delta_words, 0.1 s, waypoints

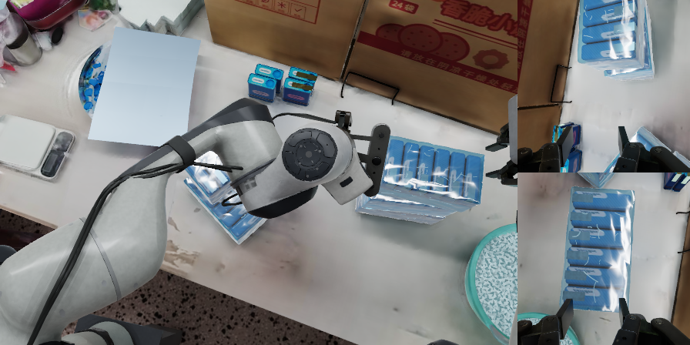R 476 859 274, -25 97 5, 12 -2 99, 53. L 171 852 300, 30 90 32, -16 38 -91, 53. Camera 1237, 0 96 28, 100 0 0

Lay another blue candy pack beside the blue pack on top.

R right 53 down 28 near 15 tipnear 1 cw 4 tipleft 1 close 1 L right 69 down 35 away 18 cw 1 tipright 1 open 1
